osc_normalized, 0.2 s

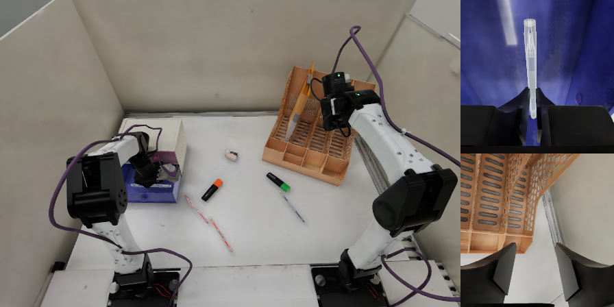R 416 -344 263, 58 -53 -61, -26 -84 48, 54. L 339 353 35, 0 -14 -99, -100 5 -1, 10. Camera -124 53 795, 62 -2 -78, -3 -100 0

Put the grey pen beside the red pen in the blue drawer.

[0.000, 0.000, 0.000, 0.000, 0.000, 0.000, -0.18, -0.040, -0.005, -0.014, -0.004, 0.033, -0.001, 1.00]
